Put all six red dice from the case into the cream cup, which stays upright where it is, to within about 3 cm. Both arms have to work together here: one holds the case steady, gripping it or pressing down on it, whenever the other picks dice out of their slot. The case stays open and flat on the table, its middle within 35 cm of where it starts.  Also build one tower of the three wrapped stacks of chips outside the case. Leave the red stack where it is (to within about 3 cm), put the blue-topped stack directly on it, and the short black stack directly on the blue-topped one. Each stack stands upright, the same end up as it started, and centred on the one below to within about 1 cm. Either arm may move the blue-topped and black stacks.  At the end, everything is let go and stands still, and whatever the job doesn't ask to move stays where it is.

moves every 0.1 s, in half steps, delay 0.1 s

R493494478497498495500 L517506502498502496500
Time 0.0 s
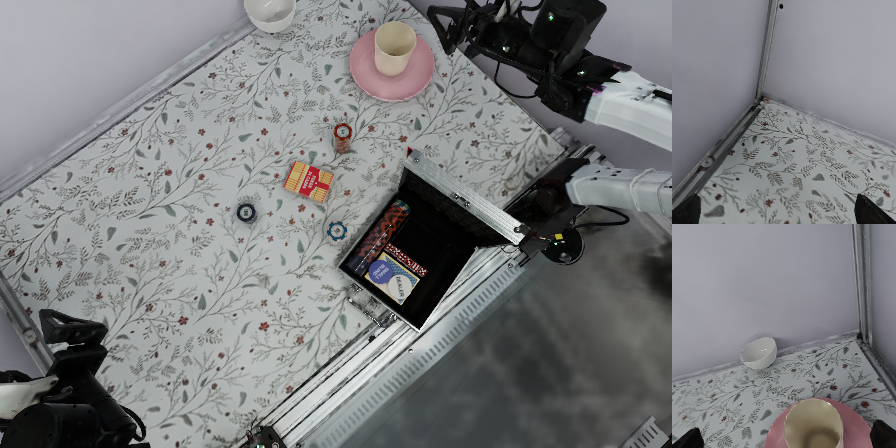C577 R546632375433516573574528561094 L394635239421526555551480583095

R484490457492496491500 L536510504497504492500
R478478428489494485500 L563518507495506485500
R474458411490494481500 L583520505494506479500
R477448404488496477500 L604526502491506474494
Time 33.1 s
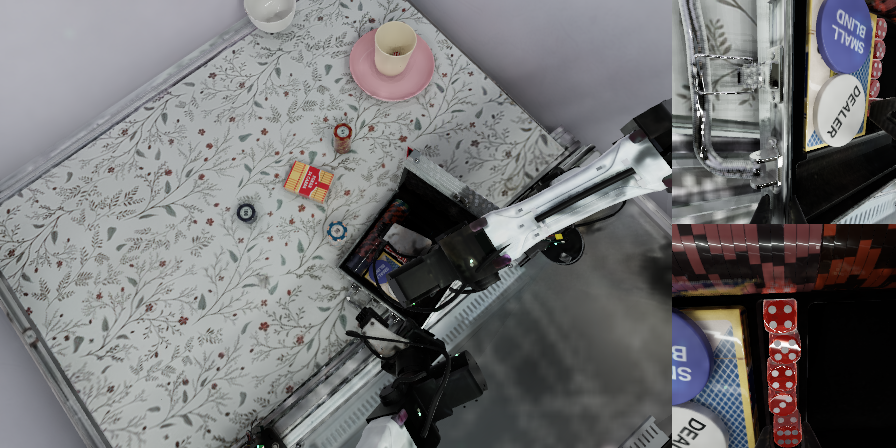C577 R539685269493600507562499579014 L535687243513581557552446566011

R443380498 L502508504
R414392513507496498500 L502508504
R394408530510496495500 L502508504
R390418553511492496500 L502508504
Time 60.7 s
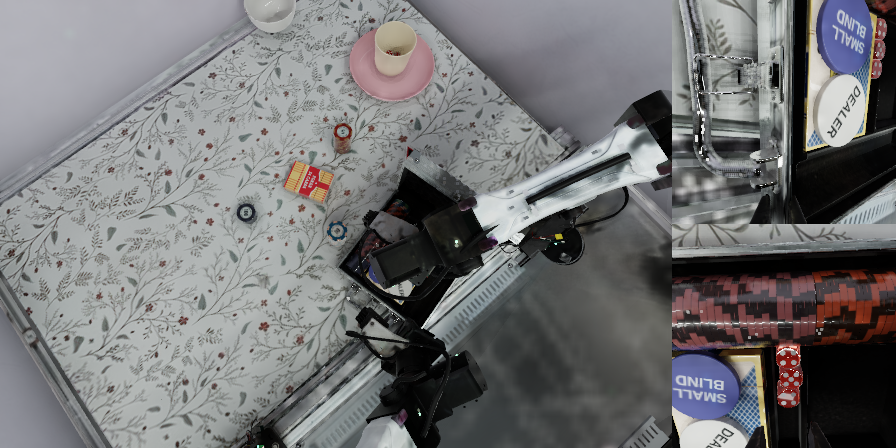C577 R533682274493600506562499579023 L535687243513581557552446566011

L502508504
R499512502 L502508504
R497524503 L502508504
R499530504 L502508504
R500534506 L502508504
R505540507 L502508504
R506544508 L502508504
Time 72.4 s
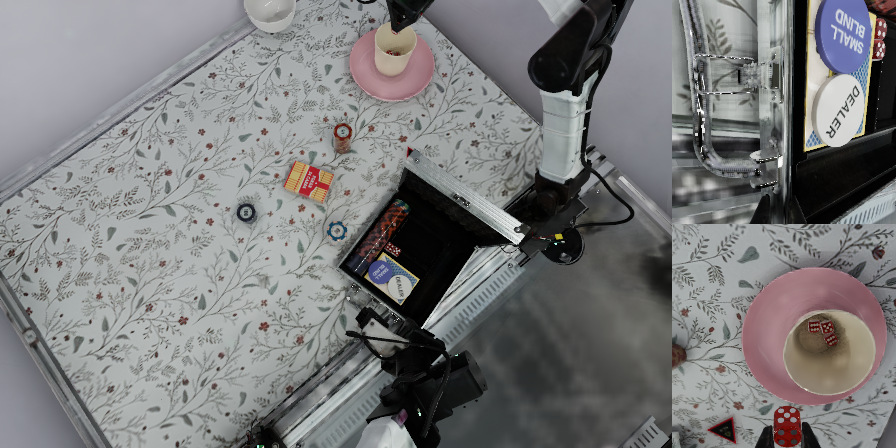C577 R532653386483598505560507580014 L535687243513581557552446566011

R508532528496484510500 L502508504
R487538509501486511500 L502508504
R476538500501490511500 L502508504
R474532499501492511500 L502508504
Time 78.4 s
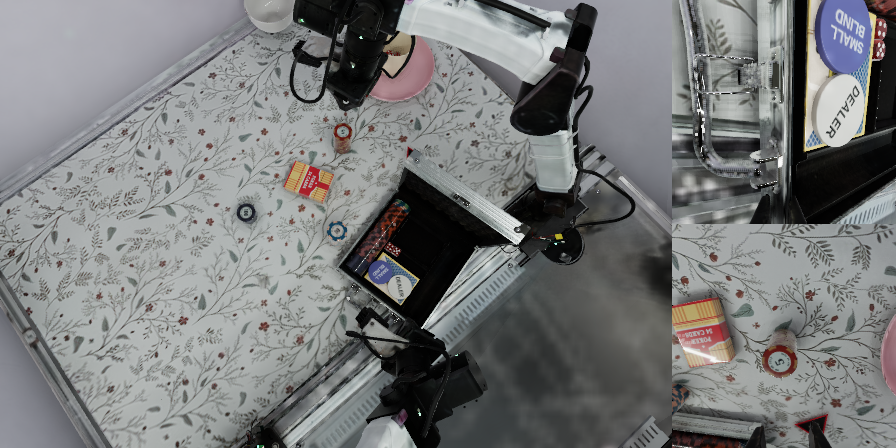C577 R503655337488599500550506586023 L535687243513581557552446566011

R466492349507516501500 L502508504
R479498350509516502500 L502508504
R489502350509518502500 L502508504
R511510359509518502500 L502508504
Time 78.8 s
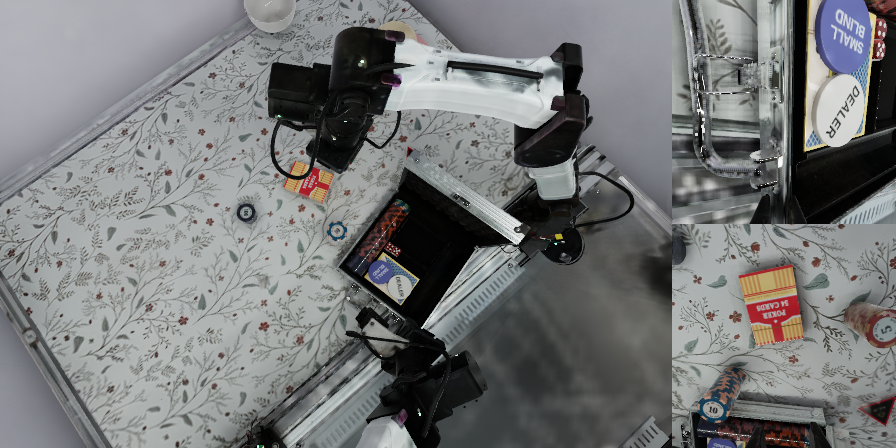C577 R498655310489599502551504586023 L535687243513581557552446566011

R533516367508518499500 L502508504
R563522391510520498500 L502508504
R578506406507520504500 L502508504
R601500429505520510500 L502508504
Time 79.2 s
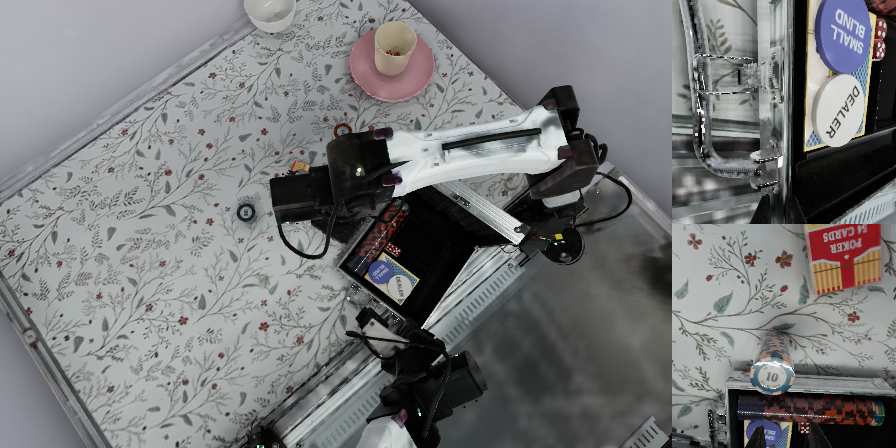C577 R505664283497600506554496584023 L535687243513581557552446566011

R612502444502518513500 L502508504
R611520466501518511500 L502508504
R599534483498516511500 L502508504
R567548499498514511500 L502508504
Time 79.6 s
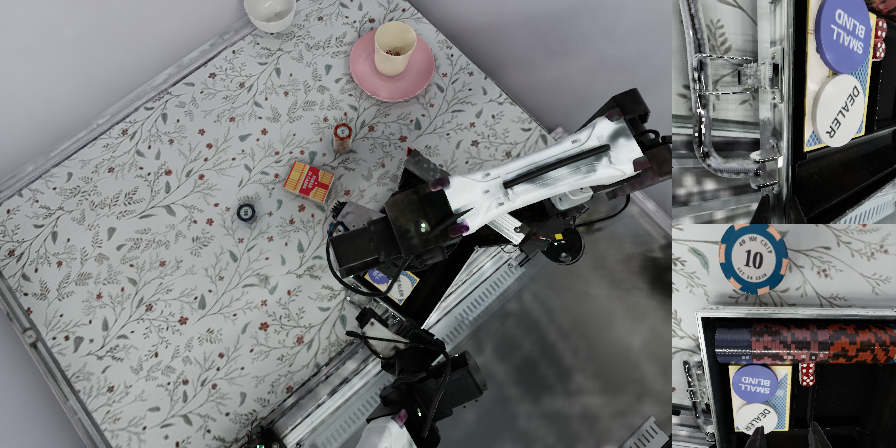C577 R523668275498600507557496582023 L535687243513581557552446566011

R542556510498510511500 L502508504
R511548512498508511500 L502508504
R498542511498504511500 L502508504
R491528511498502511500 L502508504
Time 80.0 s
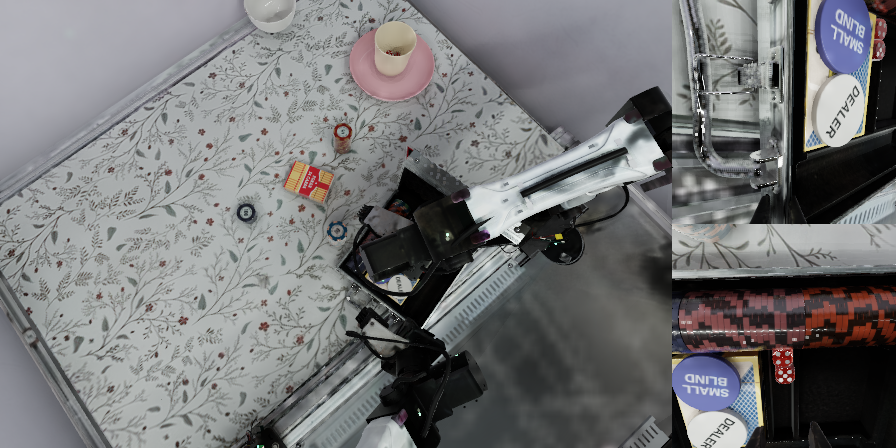C577 R532679276497600507561496579023 L535687243513581557552446566011

R492522512498502509500 L502508504
R495510512 L502508504
R496502510 L502508504
R501498511 L502508504
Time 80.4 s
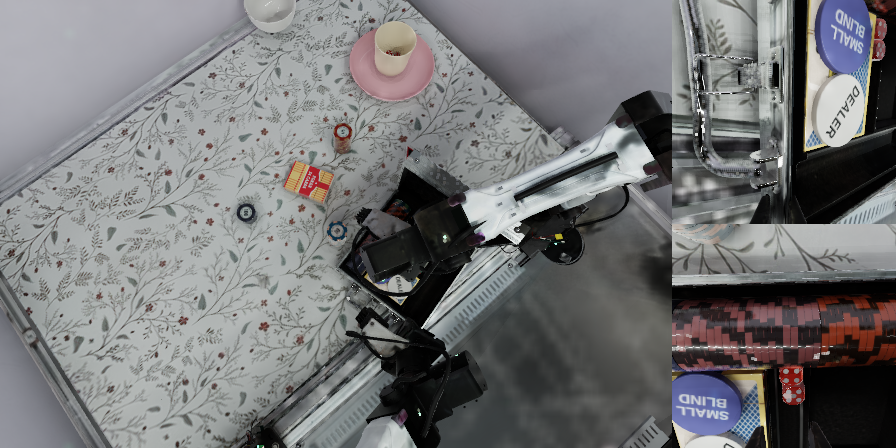C577 R530682275494600506561499579023 L535687243513581557552446566011

R505498512 L502508504
R507498514 L502508504
R508498515 L502508504
R508496512 L502508504
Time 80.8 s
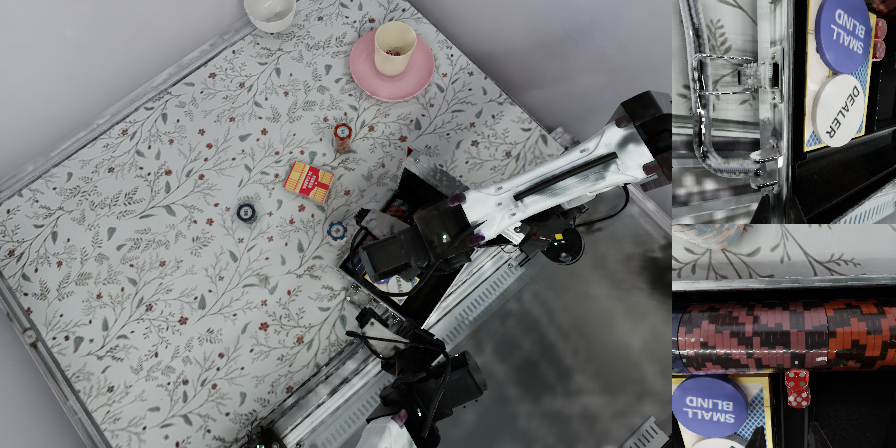C577 R530682275493600505561500579023 L535687243513581557552446566011

R506494511 L502508504
R503492505 L502508504
R503492503 L502508504
R503496503 L502508504
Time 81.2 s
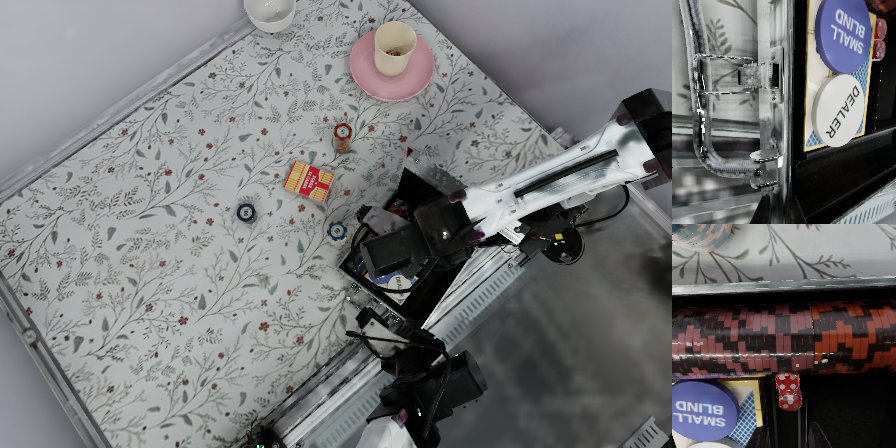C577 R530682276493600505562500579023 L535687243513581557552446566011

R503500503 L502508504
R503502503 L502508504
L502508504
R502512504 L502508504
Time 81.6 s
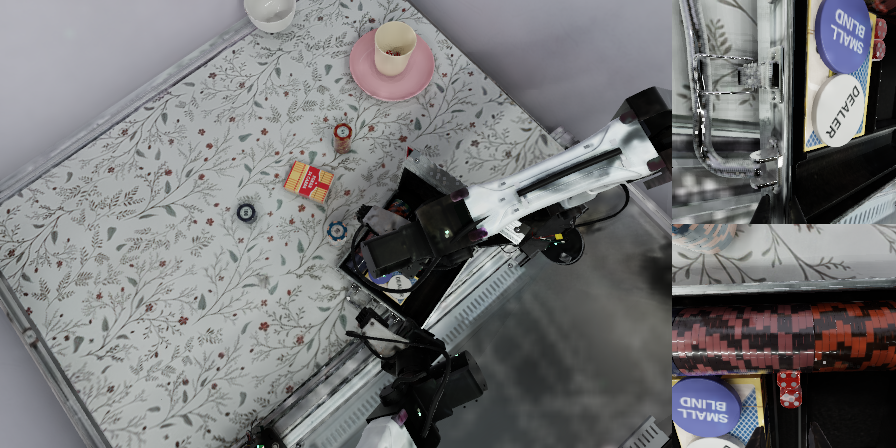C577 R530682276493600505561500579023 L535687243513581557552446566011

R502522507 L502508504
R502528507 L502508504
R496526505 L502508504
R487524500 L502508504
R484524497 L502508504
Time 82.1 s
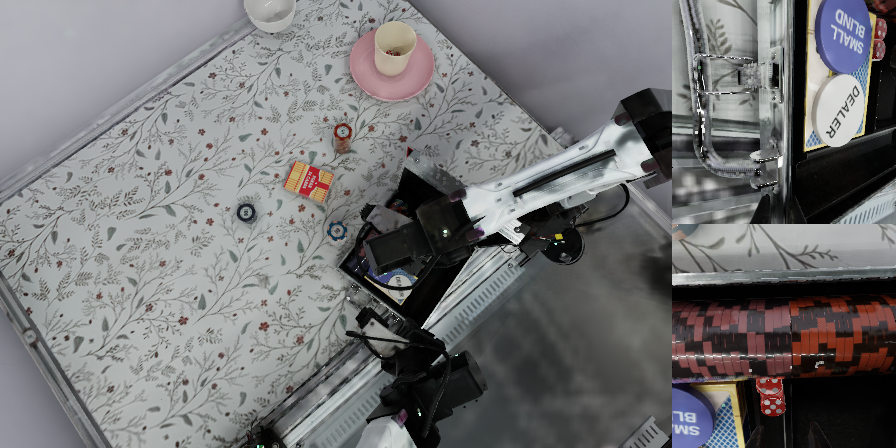C577 R533685278495600506561498579023 L535687243513581557552446566011

R485528495 L502508504
R487530497 L502508504
R487528497 L502508504
R490524496 L502508504
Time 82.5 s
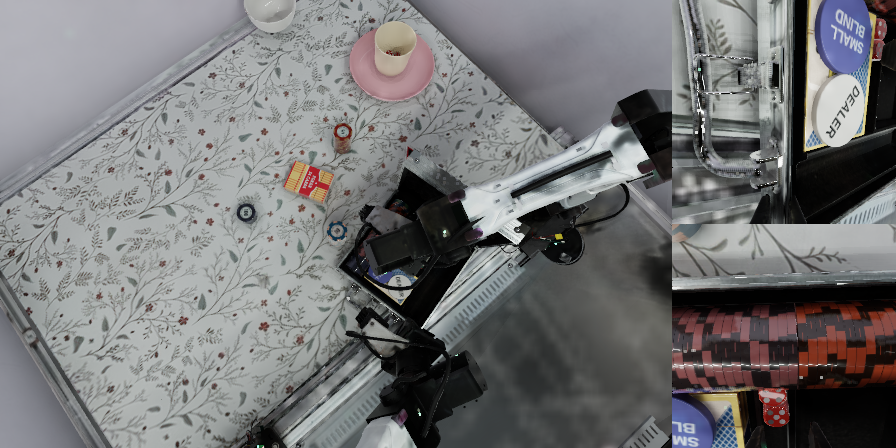C577 R532686278494600506561499579023 L535687243513581557552446566011

R490520496 L502508504
R491518498 L502508504
R491518498 L502508504
R493518499 L502508504
